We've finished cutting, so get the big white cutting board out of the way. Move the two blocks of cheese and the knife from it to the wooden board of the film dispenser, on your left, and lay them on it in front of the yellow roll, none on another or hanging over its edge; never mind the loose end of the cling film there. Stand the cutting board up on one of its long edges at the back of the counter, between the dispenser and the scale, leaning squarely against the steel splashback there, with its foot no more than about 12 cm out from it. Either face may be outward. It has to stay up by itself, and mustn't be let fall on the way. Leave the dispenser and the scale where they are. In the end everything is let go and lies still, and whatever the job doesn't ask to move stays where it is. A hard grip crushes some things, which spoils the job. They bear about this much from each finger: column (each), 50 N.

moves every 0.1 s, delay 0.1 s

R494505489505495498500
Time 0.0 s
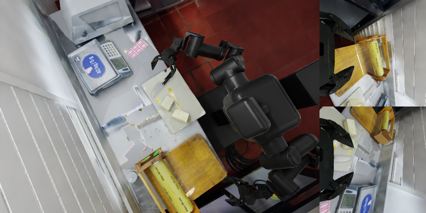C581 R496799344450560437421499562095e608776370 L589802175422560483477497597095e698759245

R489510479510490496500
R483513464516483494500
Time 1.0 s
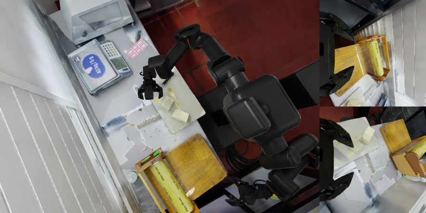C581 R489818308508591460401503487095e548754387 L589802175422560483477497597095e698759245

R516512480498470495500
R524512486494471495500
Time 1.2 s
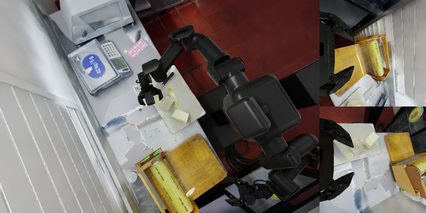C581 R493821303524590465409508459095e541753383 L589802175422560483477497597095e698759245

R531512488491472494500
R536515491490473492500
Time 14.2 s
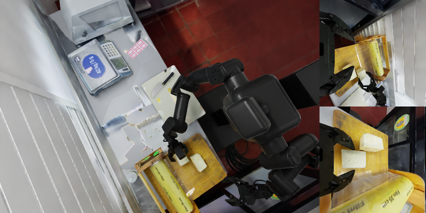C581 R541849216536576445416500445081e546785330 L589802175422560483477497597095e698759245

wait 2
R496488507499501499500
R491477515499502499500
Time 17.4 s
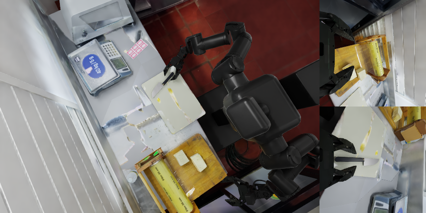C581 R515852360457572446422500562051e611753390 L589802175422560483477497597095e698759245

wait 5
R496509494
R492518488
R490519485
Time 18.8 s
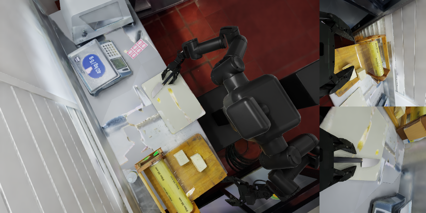C581 R511860355457572446422500562051e606759388 L589802175422560483477497597095e698759245

R500500500499501500460
R500499500500500500460
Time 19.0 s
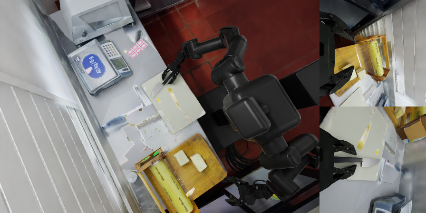C581 R510860355456572446422500563024e606759388 L589802175422560483477497597095e698759245

R502501500500500500476
R503487496500500500480
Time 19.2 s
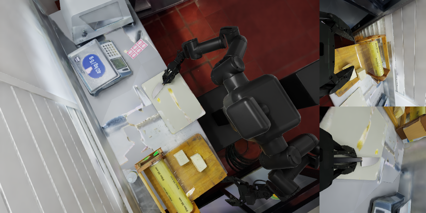C581 R510860355456572446422500562020e607758388 L589802175422560483477497597095e698759245

R503474491500499500480
R503460473500496501480
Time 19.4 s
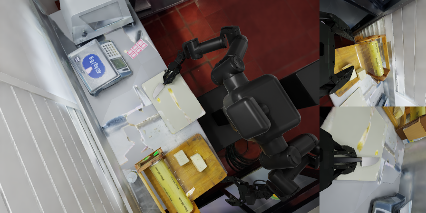C581 R512856353457572446422500562020e608756389 L589802175422560483477497597095e698759245

R507457457500494501490
R510461442499492501490
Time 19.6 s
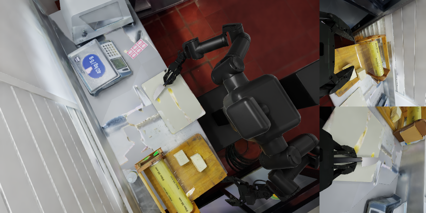C581 R513848345459573445419500559021e610752390 L589802175422560483477497597095e698759245

R511468439499491501490
R512474434499490501490
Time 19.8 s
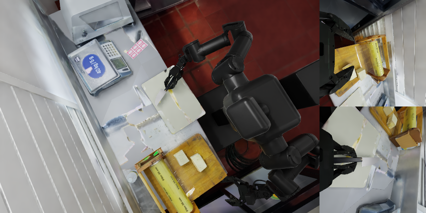C581 R516842333462573442416500555021e611750391 L589802175422560483477497597095e698759245

R512477432499490501490e494508499
R512479430499490501490e488516497
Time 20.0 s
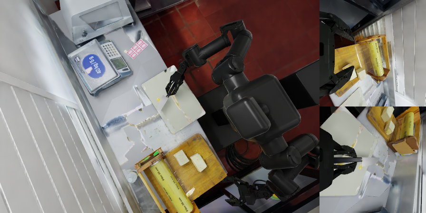C581 R519838321467573441413500549021e610751391 L589802175422560483477497597095e698759245

R509479428498491501490
R511480428498490501490
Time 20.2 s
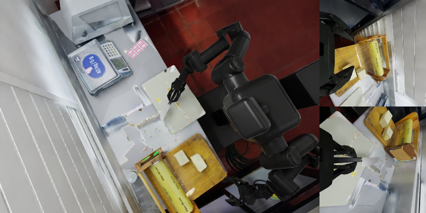C581 R522836311470573439411501545021e608754391 L589802175422560483477497597095e698759245

R512480428498488502490
R515480428498487502490
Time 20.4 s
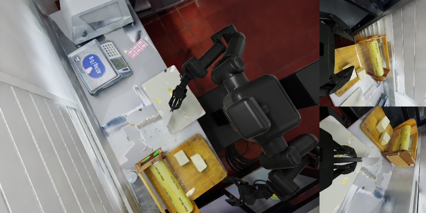C581 R526833294476573437407501538021e599760389 L589802175422560483477497597095e698759245

R517480429498486502490
R521479430498484503490
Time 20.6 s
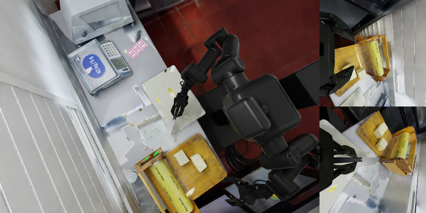C581 R529831284480574435405502531020e593764388 L589802175422560483477497597095e698759245

R523479432498483503490
R530479436497481502490
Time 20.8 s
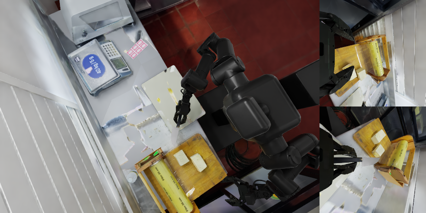C581 R537828268489574433402502518020e581772382 L589802175422560483477497597095e698759245

R533479439497479502490
R543482447498475502490
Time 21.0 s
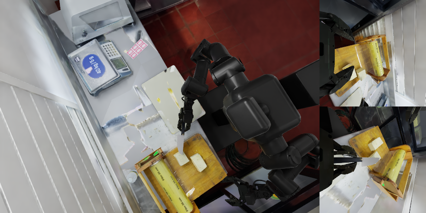C581 R545825257500573432400502503020e571777375 L589802175422560483477497597095e698759245

R548484452498473503490
R551495460498473502490e457508465
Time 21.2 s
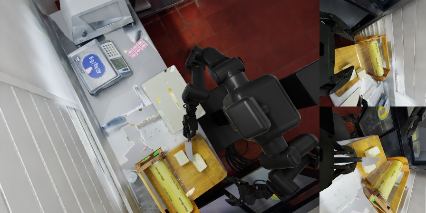C581 R556823248512573432401502484020e561779368 L589802175422560483477497597095e698759245

R553503463498473502490
R549523468499477501490
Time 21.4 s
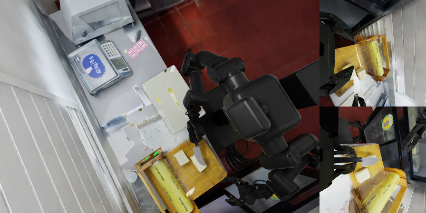C581 R568824241525572435406501465020e554781361 L589802175422560483477497597095e698759245

R542536470499481501490
R530547479500487501490
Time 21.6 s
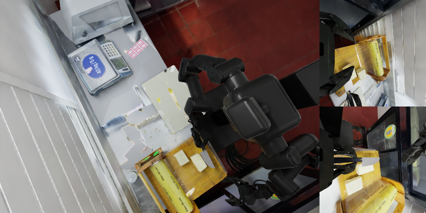C581 R576832235533572439412500453020e550782355 L589802175422560483477497597095e698759245

R522548482500492500490
R512544489501496500490
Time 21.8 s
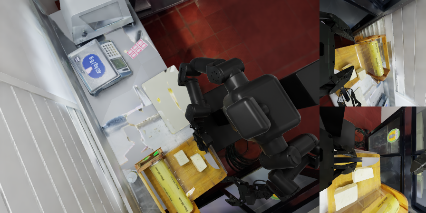C581 R581842232537572441415500447020e550783351 L589802175422560483477497597095e698759245

R508536491
R504526493
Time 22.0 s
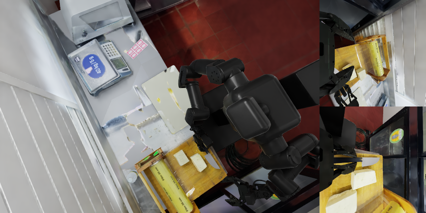C581 R583850230537572442416500446020e551785349 L589802175422560483477497597095e698759245

R504520495
R503510496499499500517
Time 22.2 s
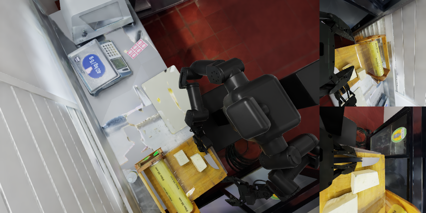C581 R583854229537573442416500446020e552785348 L589802175422560483477497597095e698759245

R502502497499499500517
R501498498499500499515e505502500
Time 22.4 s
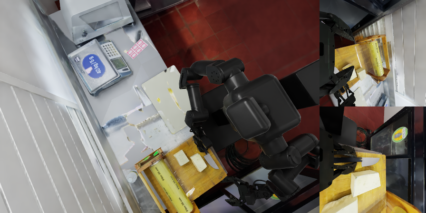C581 R584855229538572442416500445030e553786347 L589802175422560483477497597095e698759245

R500499499499500500507e505502501
hold
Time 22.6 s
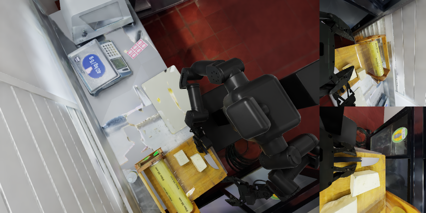C581 R584855229538572442416500445036e553786348 L589802175422560483477497597095e698759245

hold
hold
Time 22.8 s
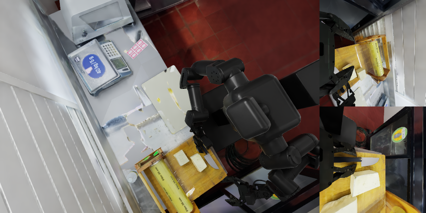C581 R584855229538572442416499445036e554786348 L589802175422560483477497597095e698759245

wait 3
R494489508
R489479517
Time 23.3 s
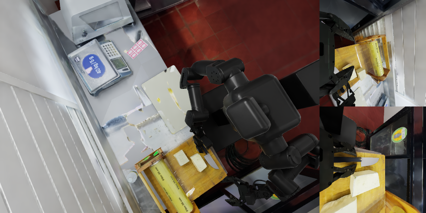C581 R583853230538572442416500445036e553785349 L589802175422560483477497597095e698759245

R480469532502498504508
R477463544503496507508
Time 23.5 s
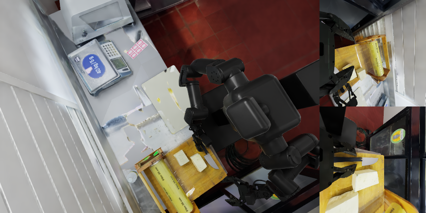C581 R581848236538573443417499444038e550782354 L589802175422560483477497597095e698759245

R476468547504492516513
R479480550507488522509
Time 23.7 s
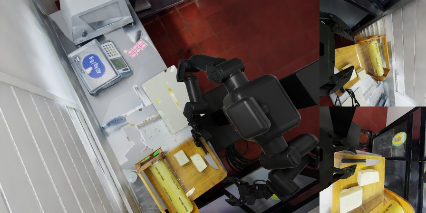C581 R574841245532578447420492440045e545777360 L589802175422560483477497597095e698759245

R490493551505485524512
R492503552503485526508e487473524
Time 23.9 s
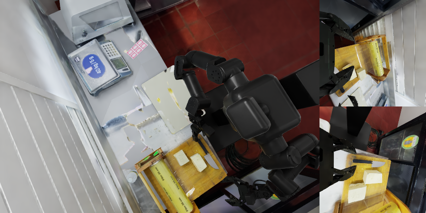C581 R571838254522585451429480432051e541771364 L589802175422560483477497597095e698759245

R497509564501488521510e500462546
R501509569497490516506
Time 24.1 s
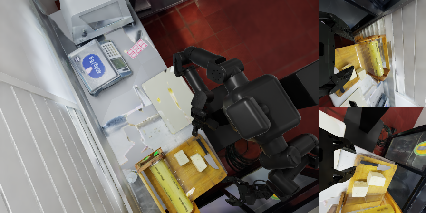C581 R570839264512587452441467427057e539764372 L589802175422560483477497597095e698759245

R497511577495492513507
R498511579494493510505
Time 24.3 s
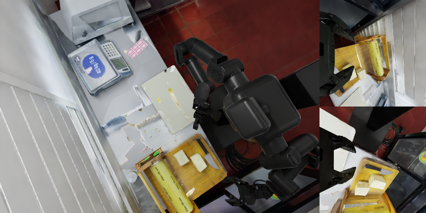C581 R569840277506584446450456426061e541751383 L589802175422560483477497597095e698759245

R493511581493495509505
R494511581493495508500
